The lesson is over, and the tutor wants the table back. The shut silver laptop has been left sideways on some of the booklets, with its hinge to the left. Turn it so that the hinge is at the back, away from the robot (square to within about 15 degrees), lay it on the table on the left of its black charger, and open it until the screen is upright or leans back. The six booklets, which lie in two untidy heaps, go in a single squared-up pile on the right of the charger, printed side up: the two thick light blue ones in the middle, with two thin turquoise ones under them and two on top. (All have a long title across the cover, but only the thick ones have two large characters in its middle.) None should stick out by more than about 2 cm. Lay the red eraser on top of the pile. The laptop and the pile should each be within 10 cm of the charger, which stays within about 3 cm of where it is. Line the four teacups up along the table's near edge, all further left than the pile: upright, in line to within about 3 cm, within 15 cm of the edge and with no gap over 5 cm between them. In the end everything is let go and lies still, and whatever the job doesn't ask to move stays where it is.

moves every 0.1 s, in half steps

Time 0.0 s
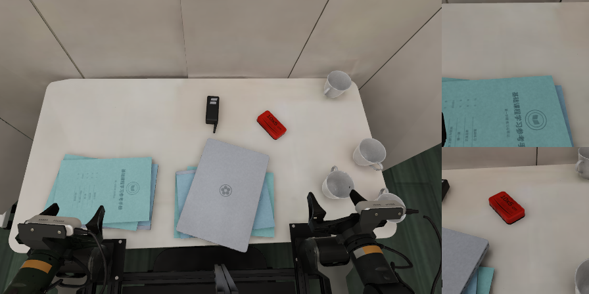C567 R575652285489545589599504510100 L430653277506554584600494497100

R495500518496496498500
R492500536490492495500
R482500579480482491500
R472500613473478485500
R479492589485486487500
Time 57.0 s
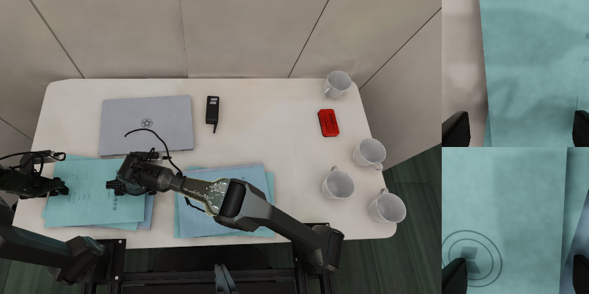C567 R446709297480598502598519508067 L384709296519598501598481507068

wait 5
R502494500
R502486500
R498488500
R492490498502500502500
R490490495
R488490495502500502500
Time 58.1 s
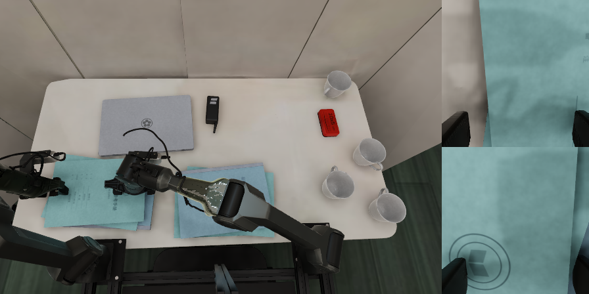C567 R445709297479598502598521508067 L384709296519598501598481507068

R486492497
R480492495502500506500
R478484493502500508500 L506500498
R476478491503500510500 L512500499
R475478489503498510500 L516500499498500498500
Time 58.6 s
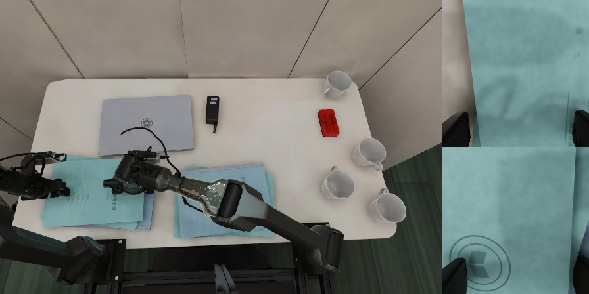C567 R444709298479598503598521508067 L385710295520598500598480507068

R469480486503498512500 L514496501
R467478484503498512500 L512496501498500498500
R465476484503496514500 L514496499
R467476482501496514500 L516496499
R469478482501496514500 L518494499498500494500
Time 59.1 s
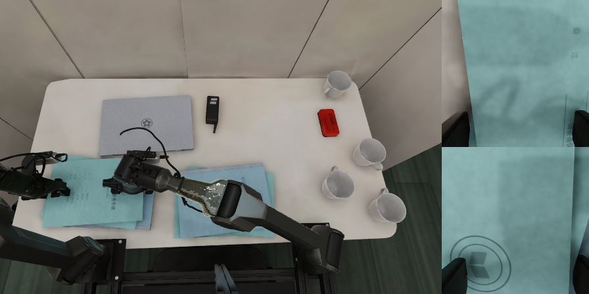C567 R443709298479598504598521507067 L385710296519598500598481507068

R469478484501496512500 L518494499498500494500
R469478482501496512500 L518496497498502494500
R469476482501496514500 L518496497498500494500
R471478482501496512500 L520494497496500494500
R471478482501496512500 L520494497496500494500
R473478483501496512500 L518496497496502494500
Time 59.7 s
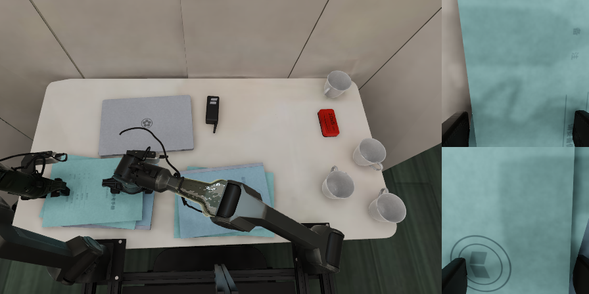C567 R443709298478598504597521507067 L385710296519598501598481507068

R471478482501496512500 L518496497496502494500
R471478482501496512500 L518496497496502494500
R471478482501496512500 L518496497496502494500
R471478482501496512500 L518496495498502494500
R471478482501496512500 L518496497498502494500
R471476482501496512500 L518496497496502494500
R471476480501496512500 L516496497496500494500
R471474480501496512500 L516494495496500494500
R471472480501496512500 L518492495496500494500
R473466481501496514500 L516488495498502494500
R473462481501496514500 L516486495496502494500
R473452481503496514500 L516478495496502492500
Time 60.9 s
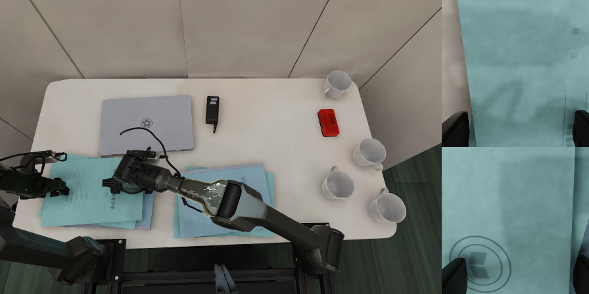C567 R443709298478597504597522507067 L385708296518598501598482507068

R475442481503496514500 L516470497496500492500
R477432481503496516500 L514462497498500494500
R477422481503496518500 L510458499
R473418481503496518500 L506464500
R467414482503496520500 L500470504
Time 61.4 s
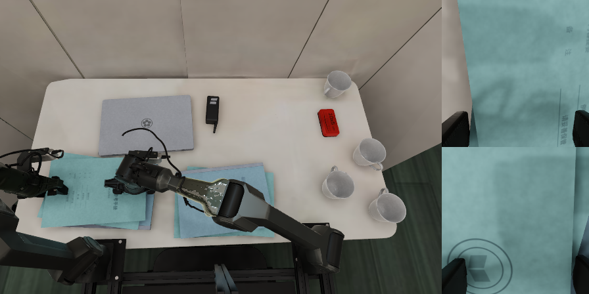C567 R445709298480598504598520507067 L387702295522598499597478507068

R465416482503496522500 L496480504
R465418484503496520500 L496488504
R465420484503496520500 L494492504
R463422484503496522500 L494492506
R463422484503496522500 L494492506
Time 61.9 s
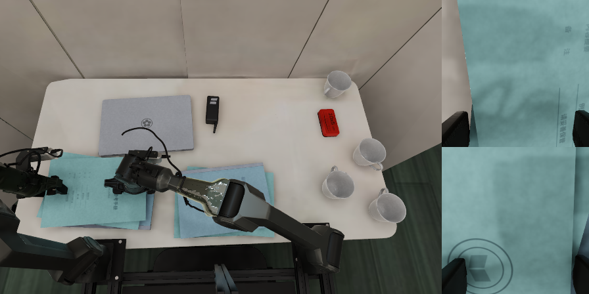C567 R445708298480598504598520507067 L387701295522597499597478507068

R463424484503496522500 L494492506
R465432484503496520500 L496494504
R469450484503496516500
R497488490 L494502502
R530536506497502484500 L480504503504498508500
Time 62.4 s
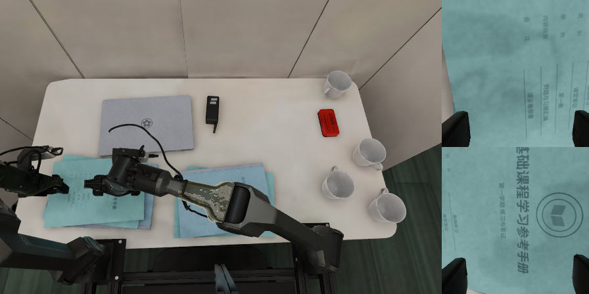C567 R435692293462592505592537511067 L389700295525597498597475506068

R535548512497504480500 L480504505504498508500
R533542512497504482500 L482504503504498506500
R524532509499502486500 L488502501
R514516507500502492500 L492502500
R506506504 L496502500
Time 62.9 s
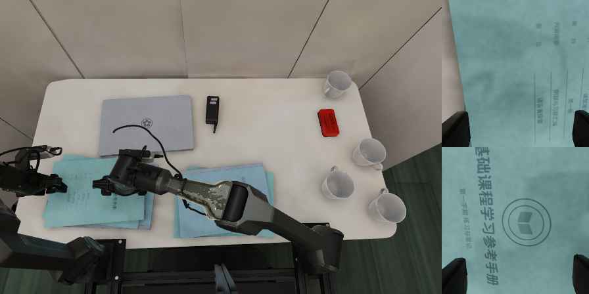C567 R440698295470595504595529510067 L387700296522597500597478507068

hold
R498496500
R498496500
hold
R498496500
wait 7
R512504505498500498500 L492502502500498504500
R522508509498500494500 L484504503502496506500
R537514514497498490500 L486516503502494506500
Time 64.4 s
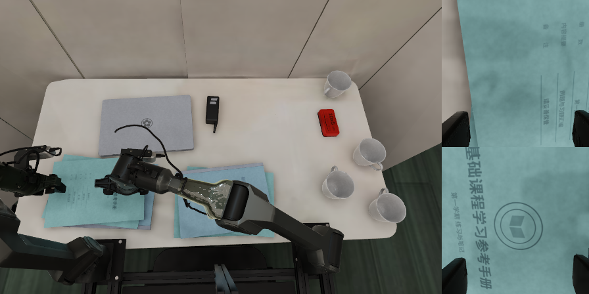C567 R441699296472596504596527509067 L386700296520598501598480507068

R547514519497498486500 L492528504502496504500
R541522516497496488500 L498532500
R532528510497496490500 L502532500
R518534503496496492500 L504526500
R506534498496496494500 L504522502
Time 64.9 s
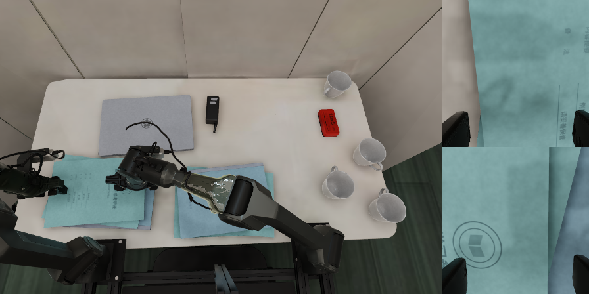C567 R447703299479598503597521509067 L385706296518598501598482509068

R502534496498498494500 L506520502
R500532496 L506520502
R500526496 L506514502
R498520498498498498500 L504508504
R498516500 L504504504
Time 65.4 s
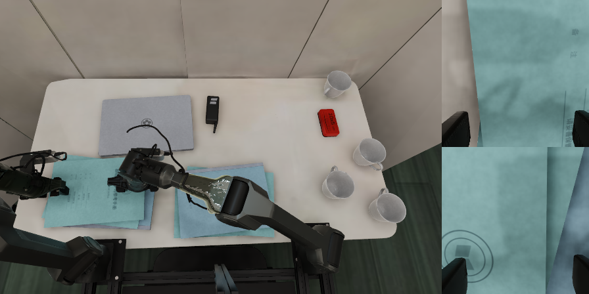C567 R447707299480598502598519509067 L385708296518598501598482509068

R500512498 L504504504
R502508498 L504504504
R502506496 L504504504
R502506496 L504502504
R502506496
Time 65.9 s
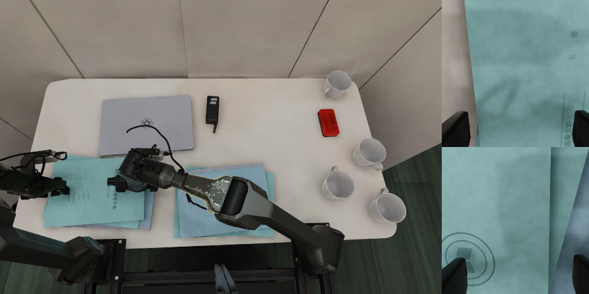C567 R447708299480598502598519510067 L385708296519598501598481509068

R502506496
R502506496
R502506498
R502506498
R502504498
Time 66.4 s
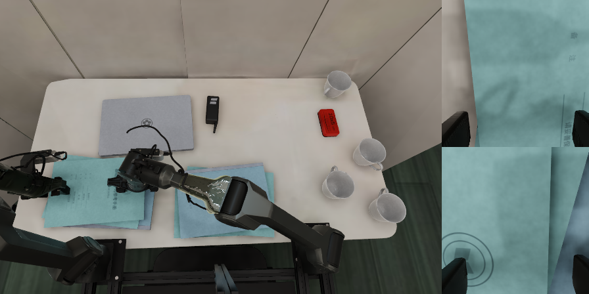C567 R447708299481598502598519511067 L385708296519598502598481509068

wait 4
R498500500 L504500498
L508502500
L514500501
L518500503
L522498503
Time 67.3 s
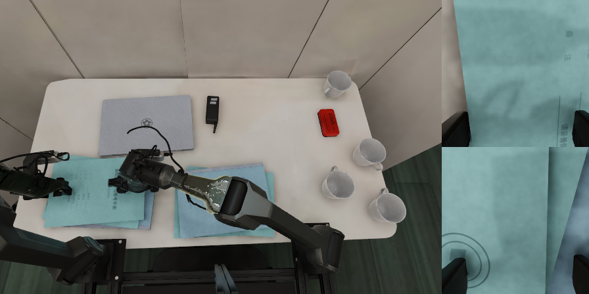C567 R448709299481598502598518510067 L387709296518598501598482509068

L526496503
L526496501
L526496499
R492498498500500502500 L528498497498500494500
R486496495502500504500 L532498496496500492500
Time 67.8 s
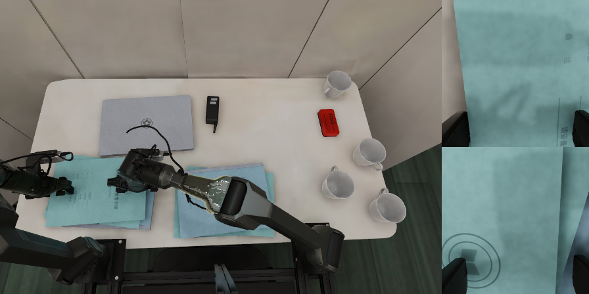C567 R447708299480598502598519510067 L388709297516599502598484508068

R482494495502500506500 L536498494495500490500
R480492493502500508500 L541498490495500490500
R478492491502498508500 L541498488493500488500
R475490489501498510500 L541498488493500488500
R474490491501498510500 L539496490493502488500
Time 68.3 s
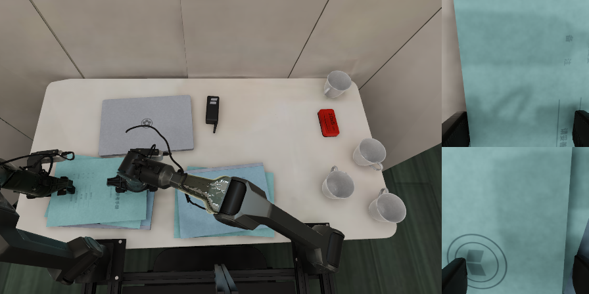C567 R447708299481598502598519510067 L388709297516599502598484509068

R474490491501498510500 L539496488493502488500
R474490491501498510500 L539496488493502488500
R474490491501498510500 L541498488493502488500
R474490491501498510500 L539498488493502488500
R472490491503498512500 L535496488495502488500
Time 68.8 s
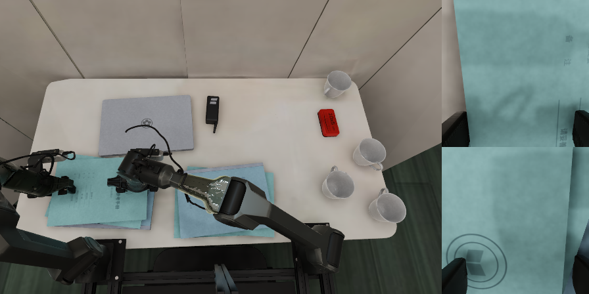C567 R447708299482598502598518510067 L389709298516599502598484509068

R472490491503498512500 L535496488495500488500
R474490491503498512500 L535498488495502488500
R474490493503498512500 L533498488495502488500
R474490493503498510500 L533498488495502488500
R474490493501498510500 L533498488495500488500
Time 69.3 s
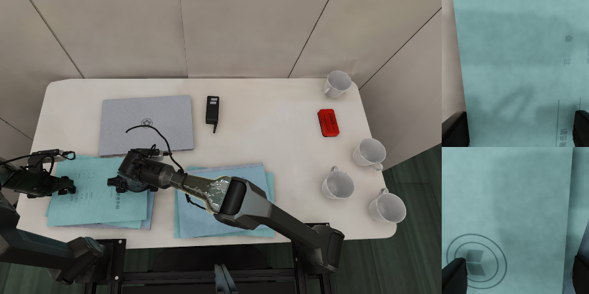C567 R447708299481598502598518510067 L389709298516599502598484509068

R474490493501498510500 L533498488493500488500
R474490493503498510500 L533498488495500488500
R474490493503498510500 L533498488495500488500
R474490493501498512500 L533498488495502488500
R474490491503498510500 L533498488495502488500
R488496497502502506500 L516498495496502492500
R502502502500504500500 L500498502498500498500
R506500502 L494498500
R512500503500502498500 L492500498
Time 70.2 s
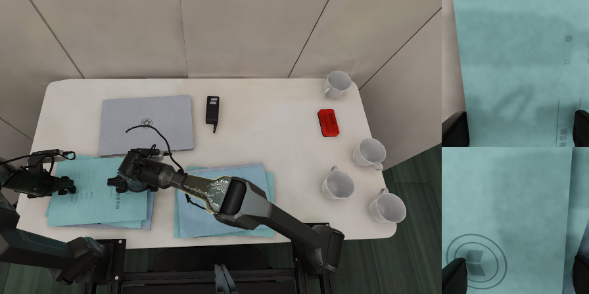C567 R447708299481598502598519510067 L389709298516599502598484509068

R514496503 L490504497
R514492503 L490508497
R516488503 L490510497
R516482503 L490512497
R514480503 L490510497
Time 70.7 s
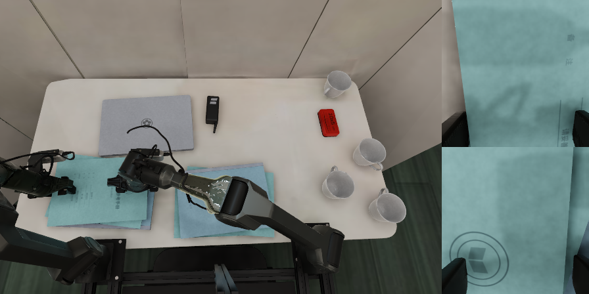C567 R447708299480598502597520510067 L389710297518598501598482508068

R516482503500504498500 L490508499
R516488505 L486508499
R516492505 L482506499
R514498505498502494500 L476504499
R512498505500502494500 L472502499
